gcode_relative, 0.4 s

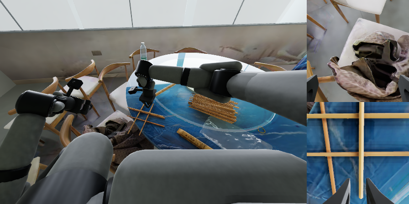R 473 88 95, 0 3 -100, 95 -32 -1, 17. L 419 420 164, 65 4 -76, -18 -96 -21, 89. Base. Camera 61 60 549, 70 0 -72, 0 -100 0

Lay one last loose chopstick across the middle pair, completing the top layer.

T1 G91 G1 X-10.3 Y-113.7 Z3.3 A-1.4 B-0.3 C-3.9 S17.9
